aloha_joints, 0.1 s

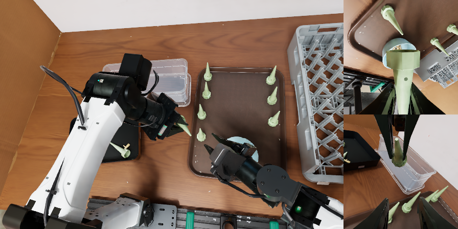R joints 65 67 16 41 12 -22, 194 46 186, 63 76 -18, 75 -53 40, 30. L joints -9 79 70 -75 32 -59, 231 125 206, 4 -53 -84, 74 -55 38, 15. Camera 40 24 754, 37 22 -91, 10 -98 -19
[-0.153, 1.372, 1.216, -1.307, 0.558, -1.032, 0.16, 1.132, 1.175, 0.275, 0.720, 0.209, -0.379, 0.32]

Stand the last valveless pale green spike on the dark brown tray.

[-0.161, 1.365, 1.255, -1.314, 0.548, -1.079, 0.11, 1.135, 1.167, 0.297, 0.715, 0.215, -0.396, 0.32]
